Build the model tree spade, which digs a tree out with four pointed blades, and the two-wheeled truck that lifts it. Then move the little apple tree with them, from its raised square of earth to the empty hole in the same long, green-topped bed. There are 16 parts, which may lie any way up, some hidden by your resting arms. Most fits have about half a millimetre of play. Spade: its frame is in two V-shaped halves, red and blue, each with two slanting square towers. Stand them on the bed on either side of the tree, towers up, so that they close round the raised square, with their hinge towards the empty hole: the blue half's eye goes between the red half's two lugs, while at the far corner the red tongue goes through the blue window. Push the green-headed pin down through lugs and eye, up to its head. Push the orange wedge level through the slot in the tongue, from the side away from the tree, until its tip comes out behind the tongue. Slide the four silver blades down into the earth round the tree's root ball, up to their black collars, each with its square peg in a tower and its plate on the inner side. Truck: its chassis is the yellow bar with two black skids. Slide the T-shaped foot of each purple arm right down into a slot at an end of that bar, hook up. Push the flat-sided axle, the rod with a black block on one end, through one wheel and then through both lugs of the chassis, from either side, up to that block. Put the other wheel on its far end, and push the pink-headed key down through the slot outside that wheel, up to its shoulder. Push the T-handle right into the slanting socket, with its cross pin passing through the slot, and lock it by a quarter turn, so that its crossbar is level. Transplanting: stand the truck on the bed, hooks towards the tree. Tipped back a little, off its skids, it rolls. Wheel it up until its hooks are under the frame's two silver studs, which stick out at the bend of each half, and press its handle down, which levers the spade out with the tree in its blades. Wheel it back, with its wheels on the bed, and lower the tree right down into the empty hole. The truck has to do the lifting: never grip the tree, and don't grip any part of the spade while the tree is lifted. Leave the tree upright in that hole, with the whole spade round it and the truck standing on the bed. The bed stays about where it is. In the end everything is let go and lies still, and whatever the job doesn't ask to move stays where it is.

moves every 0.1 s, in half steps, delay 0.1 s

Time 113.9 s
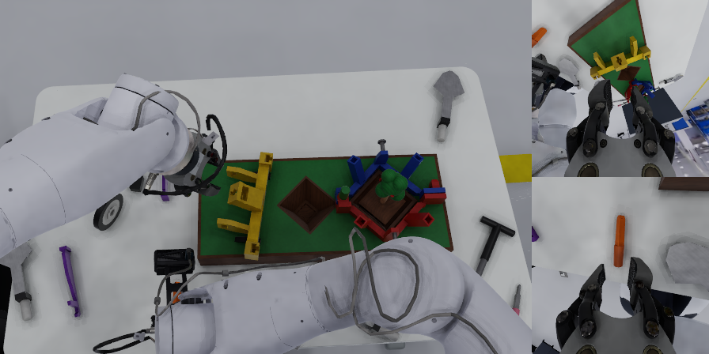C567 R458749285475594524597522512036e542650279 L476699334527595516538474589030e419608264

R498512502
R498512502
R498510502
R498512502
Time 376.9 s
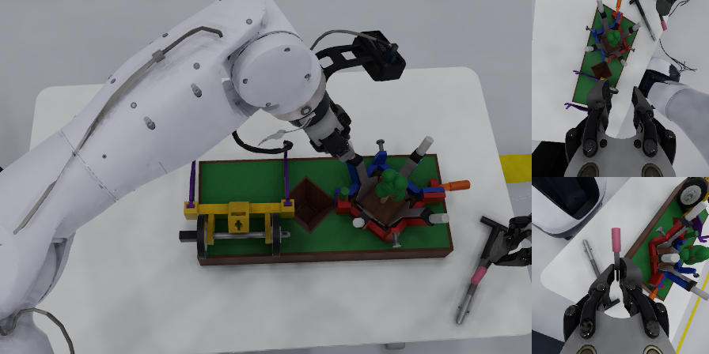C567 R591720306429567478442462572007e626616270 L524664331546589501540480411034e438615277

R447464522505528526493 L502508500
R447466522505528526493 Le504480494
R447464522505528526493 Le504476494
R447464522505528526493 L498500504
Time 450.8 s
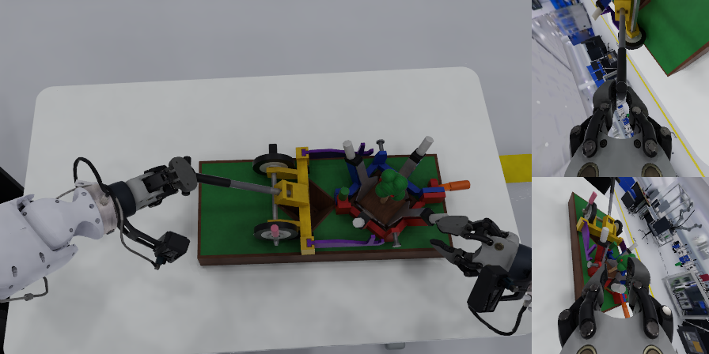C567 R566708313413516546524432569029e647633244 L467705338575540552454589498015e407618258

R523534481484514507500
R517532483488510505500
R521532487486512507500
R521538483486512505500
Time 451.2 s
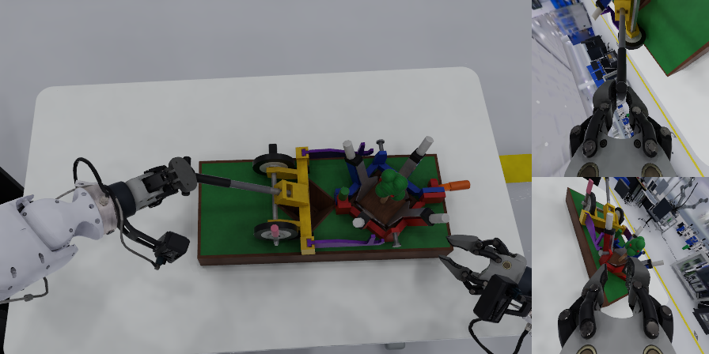C567 R572715309418517554537443574029e647636242 L467705338575540552454589498015e406619258

R515530487490510504500
R511524488490506504500 Le490508492
R508520492492504504500 Le490510492
R508516494496504502500
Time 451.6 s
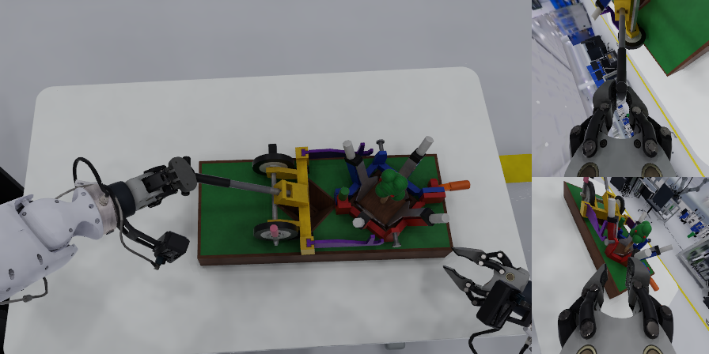C567 R575721307421519558543450575029e647637243 L467705338575540552454589498015e405619257

R506514494496504502500
R506514496496504502500
R506514496496504502500
R506514496
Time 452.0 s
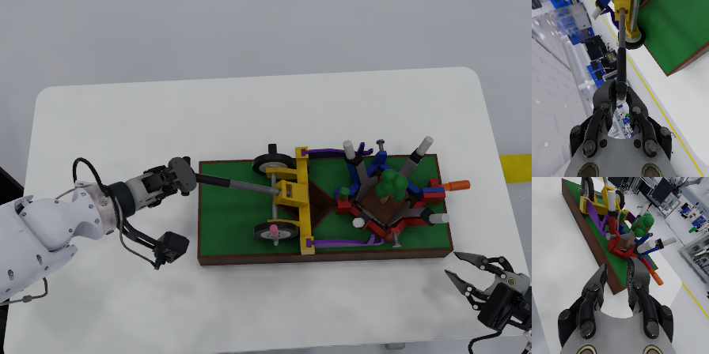C567 R577724306422519560546453575029e647639244 L467705338575540553454589498015e405620257

R502508498
hold
hold
hold
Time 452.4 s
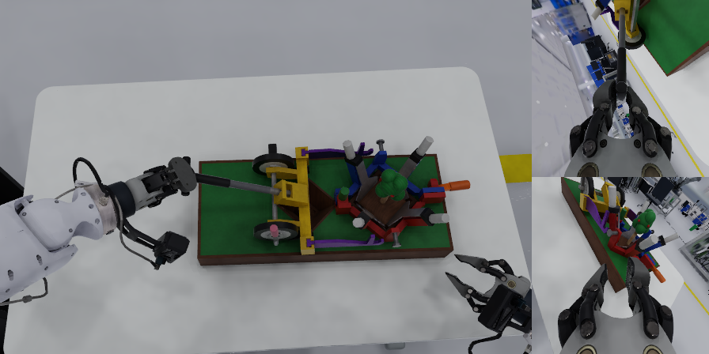C567 R577725305422520560547454576029e646639245 L467705338575540553454589498015e405620256

hold
L504498500500500502490
L508496500
L514494499500500506490
L518490499502500508490
L520488499502500508490
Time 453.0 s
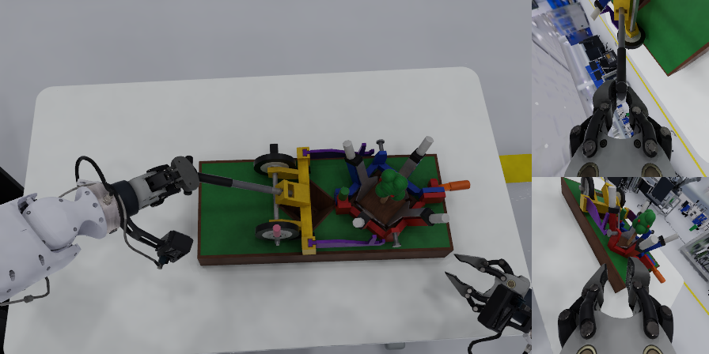C567 R577725305422519560547454575029e646639245 L468704338574542553452587498015e405618256

L520490499500500508490
L522492499
L524496497
L524498495
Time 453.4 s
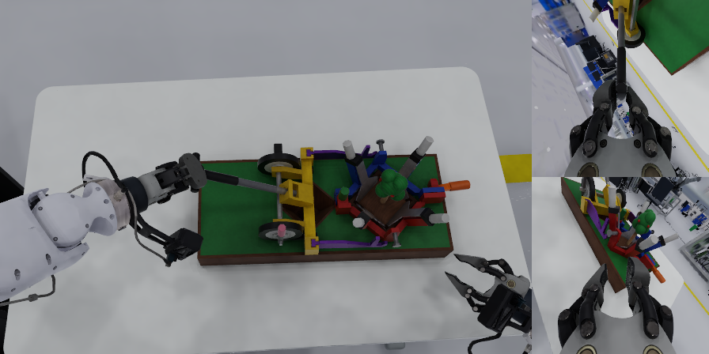C567 R577725305422519560547454575029e646639245 L471702339571545553447585498015e407615257

L524498495
L518498497
L518500497
L520500497
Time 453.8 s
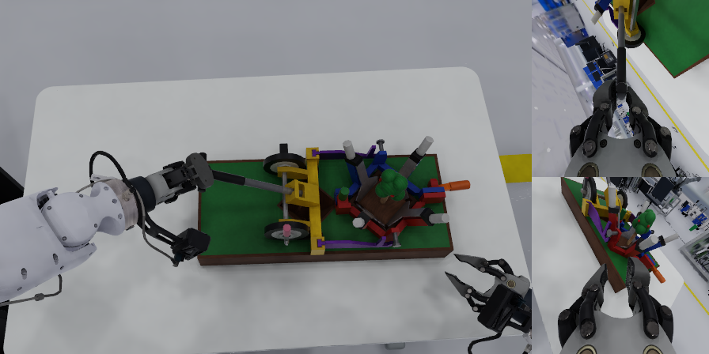C567 R577725305422520560547454575029e646639245 L474702339571545553447585498015e408615258

L518500495
L516500495
L516500495
L514500495
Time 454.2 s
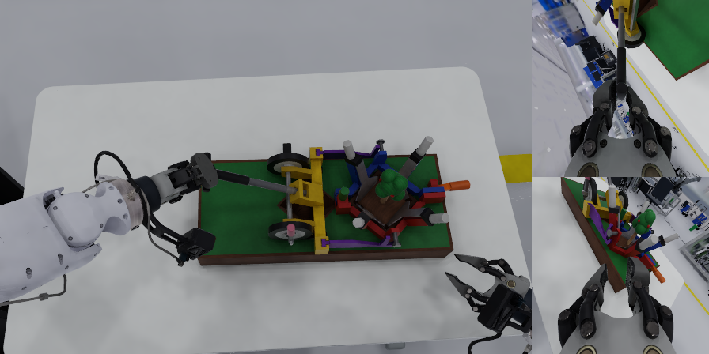C567 R577725305422520560547454575029e646639245 L476702339571545554447585498015e409615259

L512500497
L510500496
L508500494
L508500496
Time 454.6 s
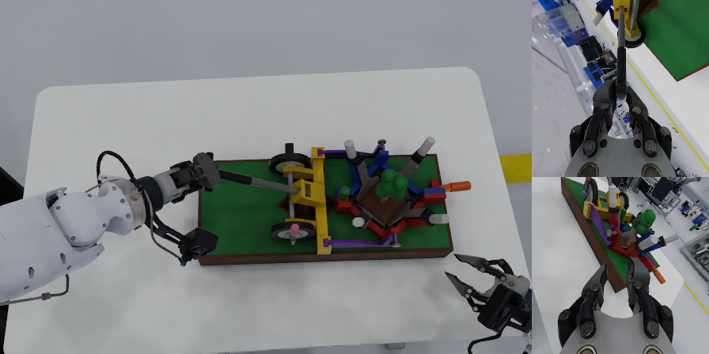C567 R577725305422520560547454575029e646639245 L477702339571545554447585498015e409615259

L508500496
L506500496
L506500496
L506500496
L504502496
L502504496500502496490
L496510496500502492490
L494512496498500490490
L492512498498500490490
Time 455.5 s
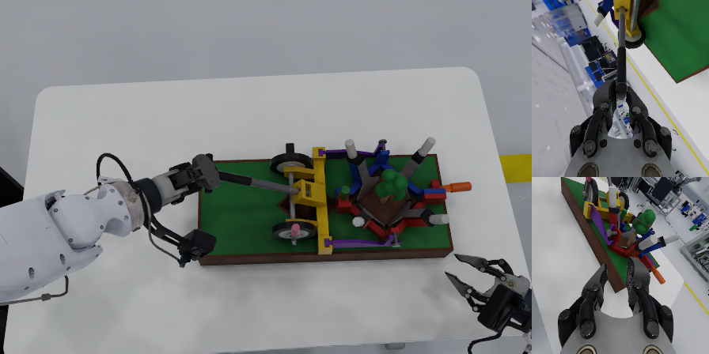C567 R577725305422520560547454575029e646639245 L476703339573543553450587498015e408617259

L492514498500500490490
L490514500500500490490
L490514500500500490490
L492516500500500490490
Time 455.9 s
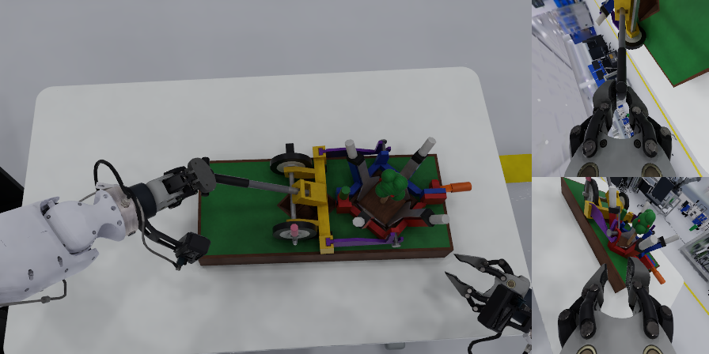C567 R577725305422520560547454575029e646639245 L475706338576537553457590499015e407622260

L492516500499500488490
L494516500499500488490e486540493
L494518500500500490490e484542491
L492520500500498490490
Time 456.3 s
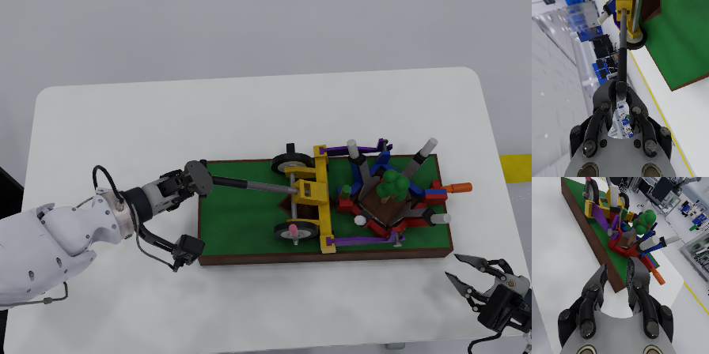C567 R577725305422520560547454575029e646639245 L474708338579530553465594499015e406628259

L492522500498498490490
L490524498496498490490
L490526498498500490490e490544492
L492526498498500490490e491548488
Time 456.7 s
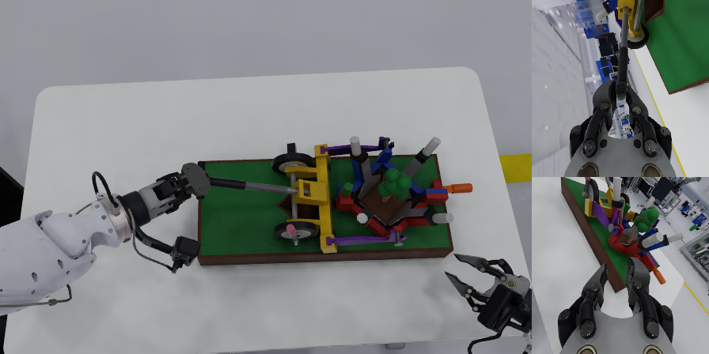C567 R577725305422520560547454575029e646639245 L472710339581523553473596500015e405634259

L492528496496498490490
L494528496498500492490
L496528496498500492490
L498528496496500492490e496546490
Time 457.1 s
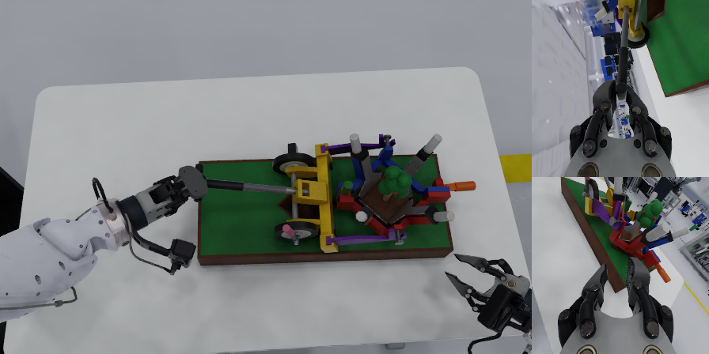C567 R577725305422520560547454575029e646639245 L471713339583516553480598501015e404642258

L498528494496500490490e495550484
L496530494498500490490
L496530494498500492490
L500528496496500492490
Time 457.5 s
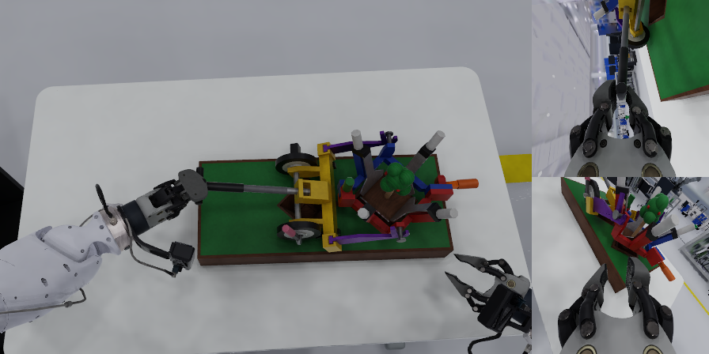C567 R577725305422520560547454575029e646639245 L471717339584509553488599501015e405651257

L500528496496500492490e505546488
L502530494498500492490e505550484
L498528494498500492490
L498524496
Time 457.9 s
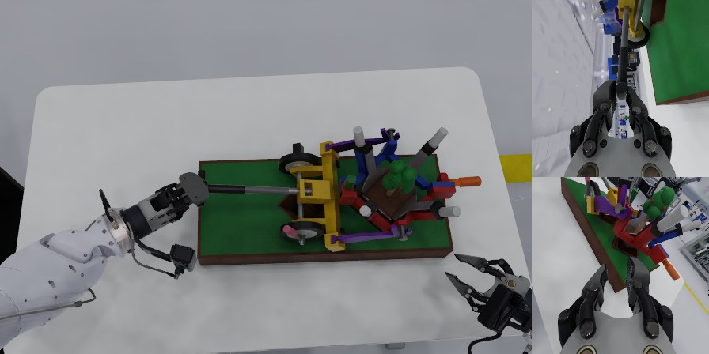C567 R577725305422520560547454575029e646639245 L471720339585503553496600501015e406658256

L502522496496500496490
L504524494496500492490e509538486
L504520494e505536482
L502518494498500496490
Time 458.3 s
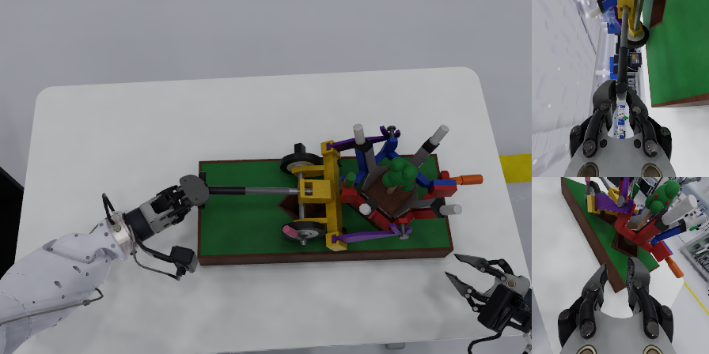C567 R577725305422520560547454575029e646639245 L471722339585499553501600501015e408664255

L500518496498500496490
L500516496
L500512496
L500510496
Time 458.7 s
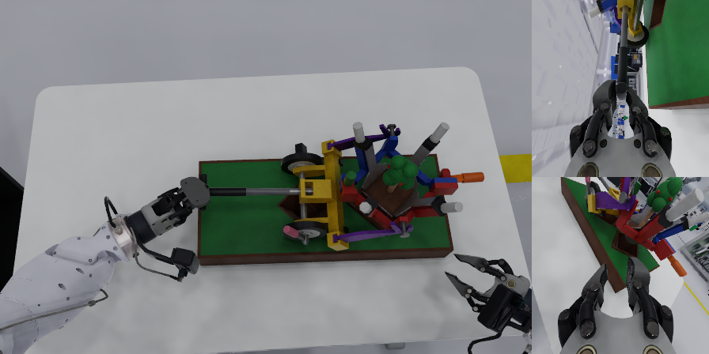C567 R577725305422520560547454575029e646639245 L472724339584497553503600501015e409667254

L500510496
L500510496
L500510496
L500510496
L500510496
L488508493
L476508491
L456510490498496502490
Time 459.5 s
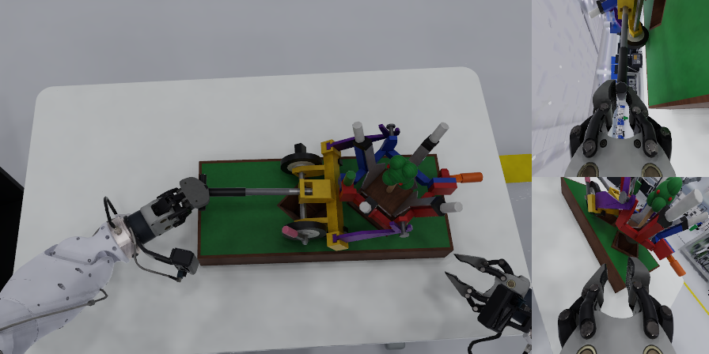C567 R577725305422520560547454575029e646639245 L471724339585497553504600500015e409667253

L442510489498494502490
L434510491e484514467
L434508495e489520469
L434508497
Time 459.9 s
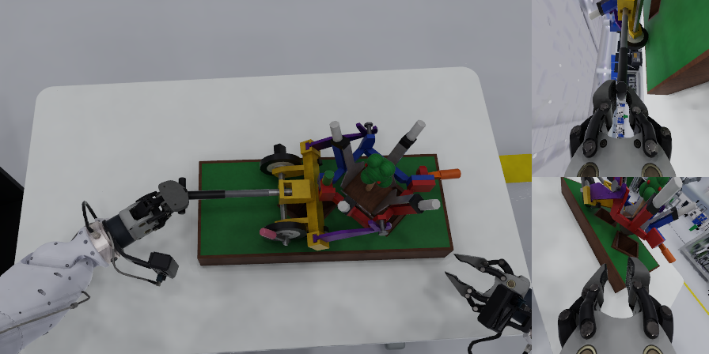C567 R577725305422520560547454575029e646639245 L461724337584497554503600500015e406668249

L434508497
L436508499
L436508499
L442506499
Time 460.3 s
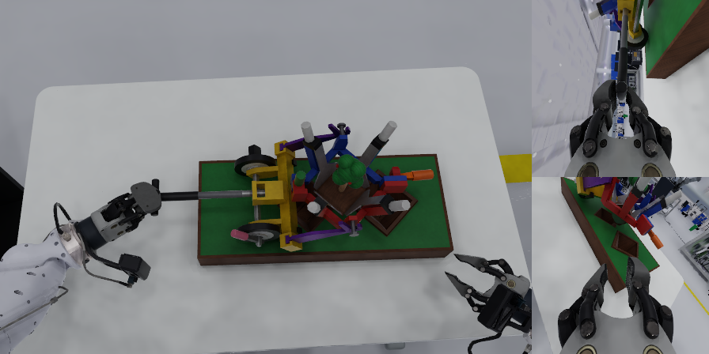C567 R577725305422520560547454575029e646639245 L449724336584497554504600500015e406670247

L446506499e504516490
L458502500500498506490e497508488
L464498498500496508490
L476492499498498510490
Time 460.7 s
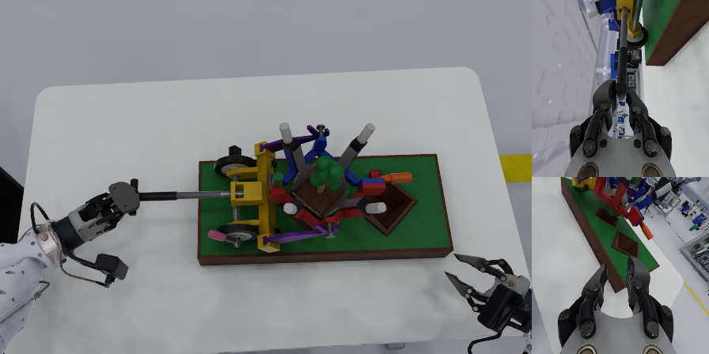C567 R577725305422520560547454575029e646639245 L440723336584498555502600500015e406672246

L484490499497500512490
L494486498499500512490
L494486498499500512490
L494486498497500514490
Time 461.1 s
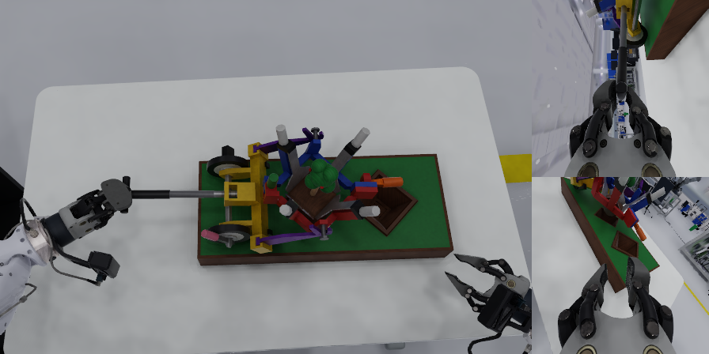C567 R577725305422520560547454575029e646639245 L437720336583505555494600500015e401666243

L496486498497500514490
L500484496499502512490e481480479
L498486496499502512490e483482479
L498486498499500512490
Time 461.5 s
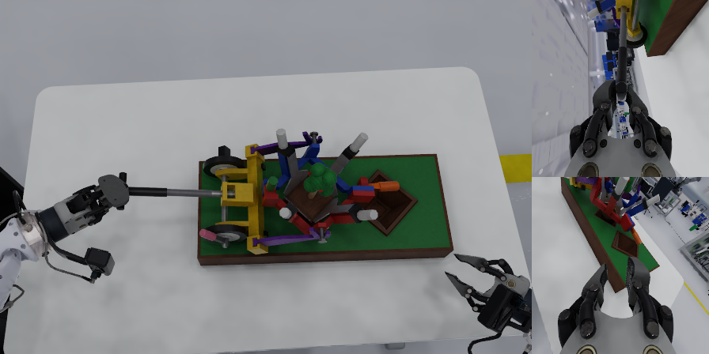C567 R577725305422520560547454575029e646639245 L437716336583513555485599500015e397661240

L496484498497498514490
L498484498497498514490
L498486498499500514490
L500490498499500512490
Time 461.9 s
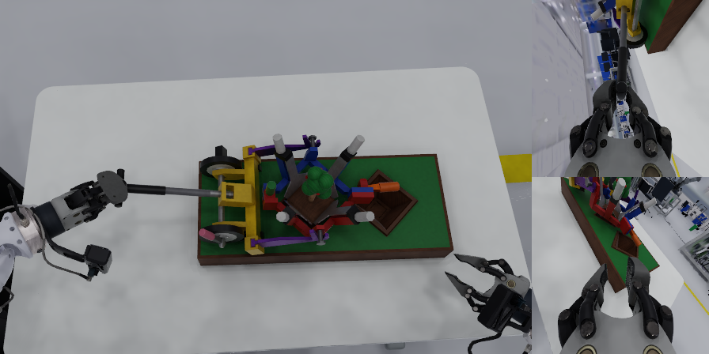C567 R577725305422520560547454575029e646639245 L437712336581521555476597499015e394656237

L502494498498500510490
hold
L498504498
L498506498
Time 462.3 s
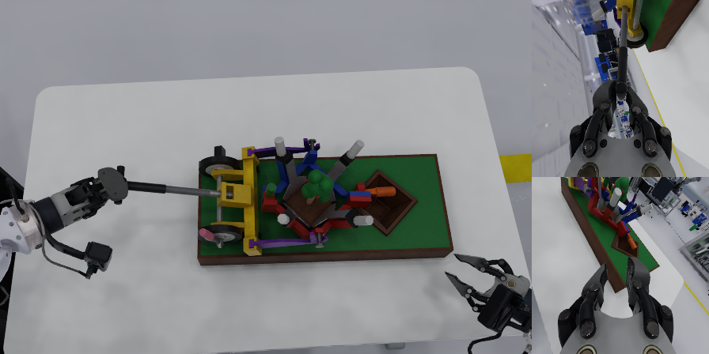C567 R577725305422520560547454575029e646639245 L438710337580525555471596499015e393653235

L496506498
L496508498
L496508498
L496508498
L496508498
L496508496
L496508496
L498508496
L498508496498498500490
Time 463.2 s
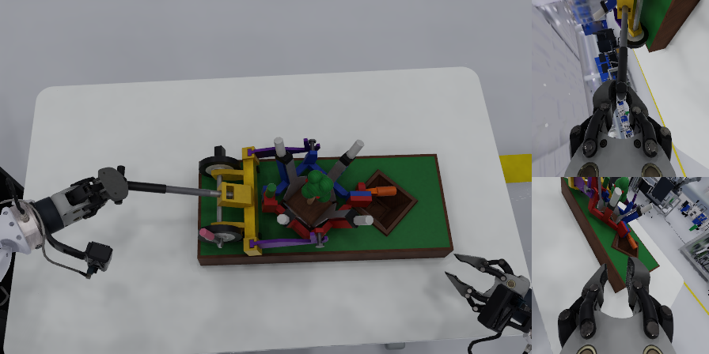C567 R577725305422520560547454575029e646639245 L438710337580525555471596499015e392653235

L498508496
L498510496
L498510496
L498510496
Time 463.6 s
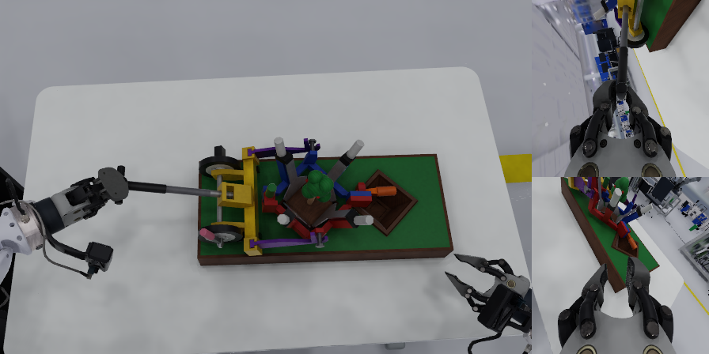C567 R577725305422520560547454575029e646639245 L438710337580524555471596499015e392653235

L498510496
L498510496
L498510496
L498510496
L498508496498498504490
L496506494
L496504494498500506490
L496502494498500508490
L496500496498498510490
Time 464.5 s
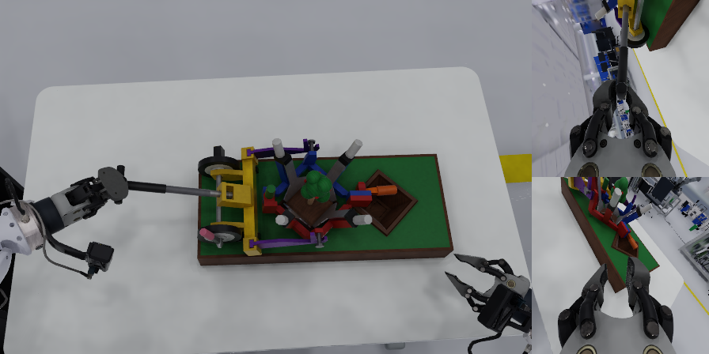C567 R577725305422520560547454575029e646639245 L438709336579526556469595499015e392652233

L494500496498498510490
L496498496498500510490
L496498496498500508490
L498498496498500508490
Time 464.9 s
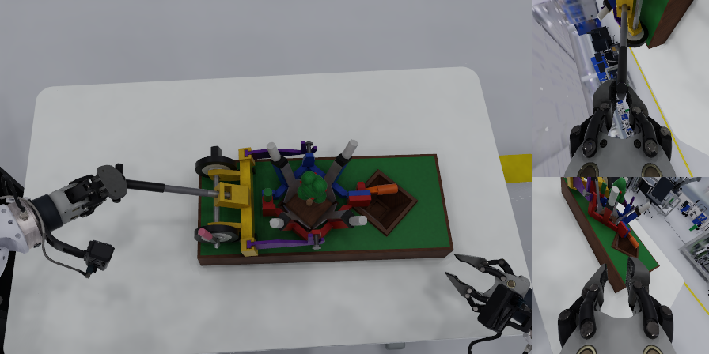C567 R577725305422520560547454575029e646639245 L438707336576531557463593498015e391650232

L500498496498500510490
L502496498498500508490
L504492498500502508490
L502494498500502506490
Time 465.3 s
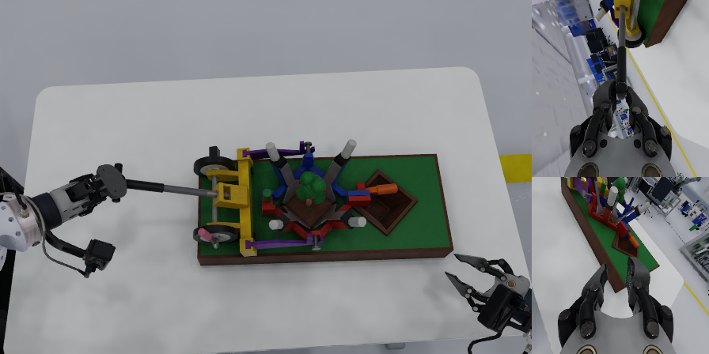C567 R577725305422520560547454575029e646639245 L438706336574536556458591497015e390648230

L502494500500500504490
L502496500
hold
hold
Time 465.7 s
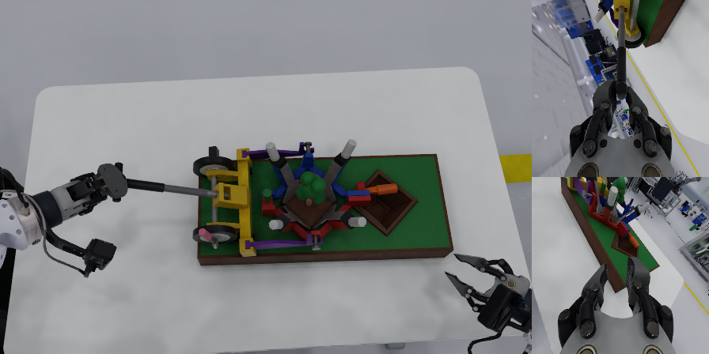C567 R577725305422520560547454575029e646639245 L438706336574538556456590497015e390647230

hold
L502496500500500502490
L504494500500500504490
L506490500502500506490
L506486500502500508490
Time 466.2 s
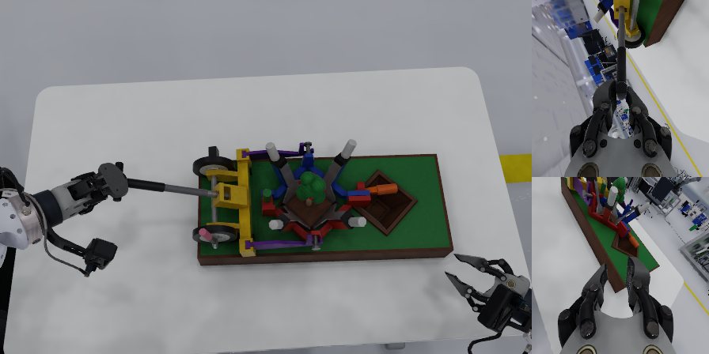C567 R577725305422520560547454575029e646639245 L439705336573540556454589497015e389646229

L506484500500500508490
L508484500500500508490
L510484500502500508490
L510482502502500510490
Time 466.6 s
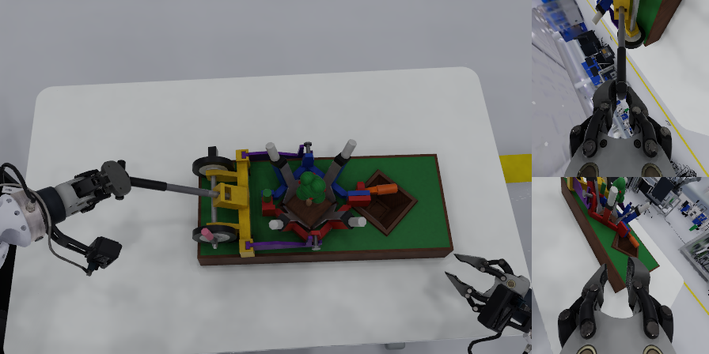C567 R577725305422520560547454575029e646639245 L440703336570545556448586496015e389645228

L510482502500500510490
L508482502502500508490
L506486502502500506490
L504488502500500506490
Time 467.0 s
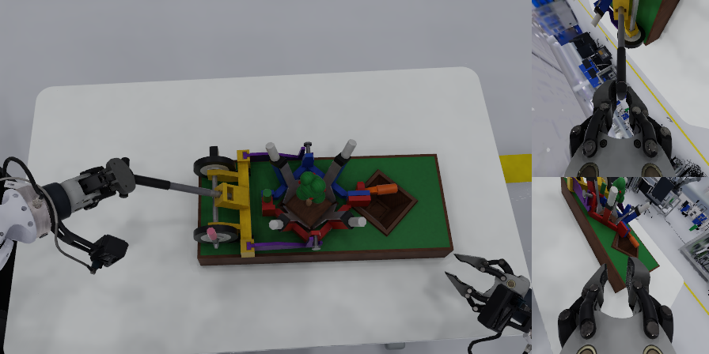C567 R577725305422520560547454575029e646639245 L443700336567549555443582496015e388644227

L502490502
L500494502
L500496502
L500496502
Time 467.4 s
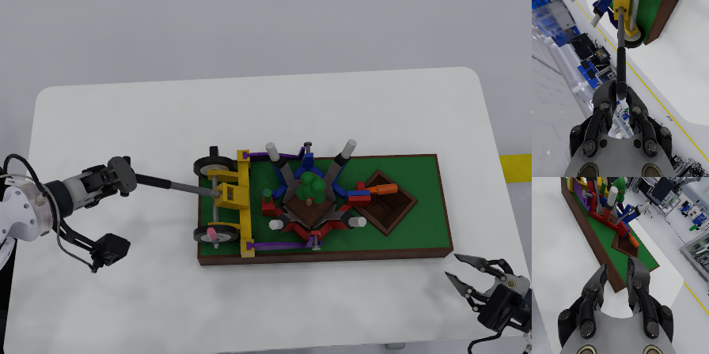C567 R577725305422520560547454575029e646639245 L443699336566551555441581496015e388643227

L500496502
L500496502
L500496502
L500496502
L498496502
hold
L500498502502500500515
L500498502502500500515
L498498500500500500512
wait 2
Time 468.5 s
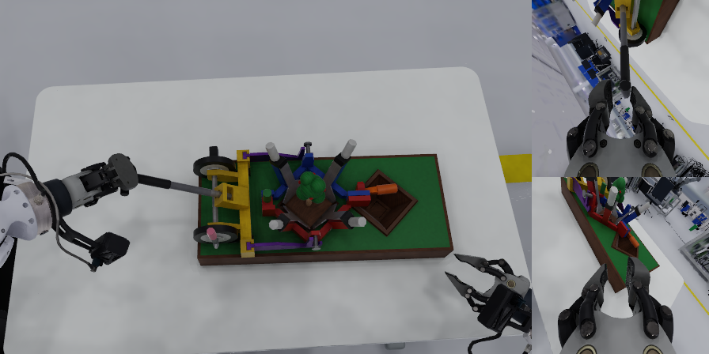C567 R577725305422520560547454575029e646639245 L443698336566550555441581497029e388643226

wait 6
L494496494
L486492489
L479478481
L475468477
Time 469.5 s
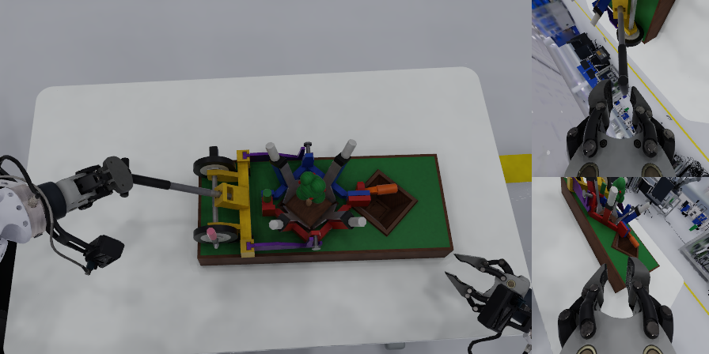C567 R577725305422520560547454575029e646639245 L441698334566551555441581496029e388642224

L473448477
L475432479
L483430485
L488438489
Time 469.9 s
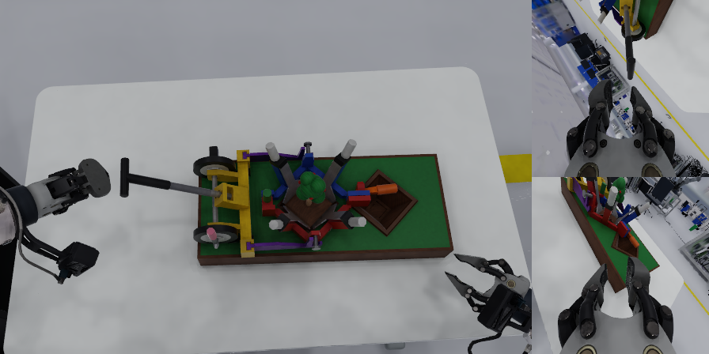C567 R577725305422520560547454575029e646639245 L435688329566551555441581495029e387640218

L496464494
L500486500
hold
hold
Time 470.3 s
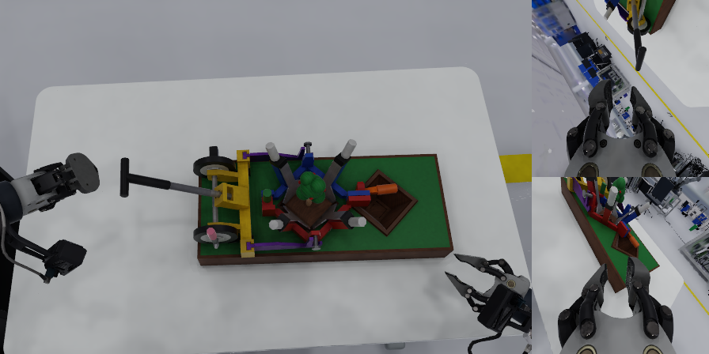C567 R577725305422520560547454575029e646639245 L433682328566551555441581496029e386638215

hold
hold
hold
hold
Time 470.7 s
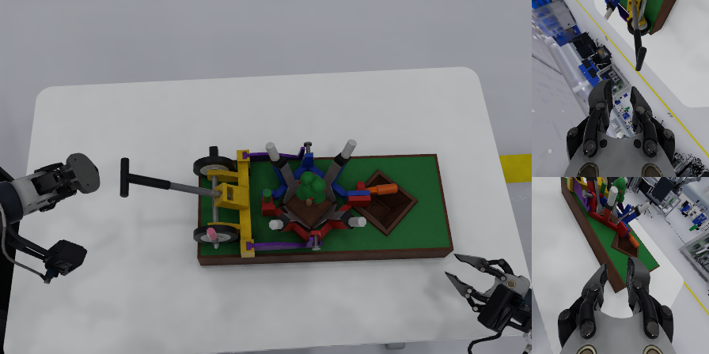C567 R577725305422520560547454575029e646639245 L434682328566551555441581496029e386638215

hold
hold
hold
hold
